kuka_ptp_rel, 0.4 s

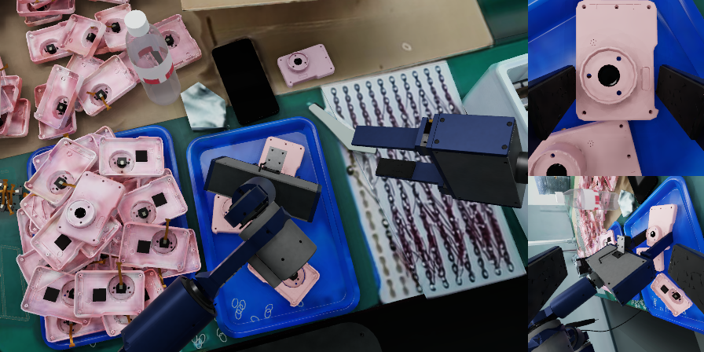R joints -85 82 118 -128 69 105 44, 425 -201 216, 47 73 -50, -27 -42 -87, 86. L joints -115 -125 144 -58 9 79 -30, 478 -80 30, 34 -21 -92, -53 -85 0, 67. Camera 239 -6 868, 28 -7 -96, -25 -97 -1

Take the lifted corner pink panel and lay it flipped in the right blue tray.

R: GRIP(86.0)
L: PTP_REL {A1 0.29, A2 0.26, A3 -0.10, A4 0.95, A5 0.23, A6 -1.96, A7 0.39}
L: GRIP(79.3)
